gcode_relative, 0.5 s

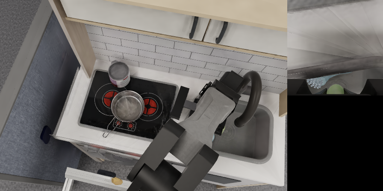R 400 -253 40, 6 -7 -100, 99 -14 7, 31. Camera 156 -70 816, 35 8 -93, 21 -98 0

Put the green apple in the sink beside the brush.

G91 G1 X-0.1 Y0.6 Z-3.3 A0.2 B0.1 C0.0 S23.5
